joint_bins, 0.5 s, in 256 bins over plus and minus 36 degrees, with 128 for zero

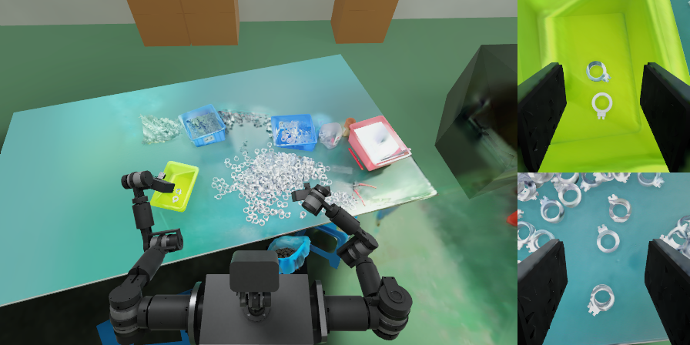R joints 156 -88 36 75 36 -95 -136, 545 -217 137, 42 7 -90, 15 -99 -1, 40. L joints -139 -92 80 -79 -6 99 26, 603 455 157, 48 -18 -86, -35 -94 1, 40. Camera -115 -24 1338, 55 2 -83, 1 -100 -2

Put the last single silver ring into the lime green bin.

done
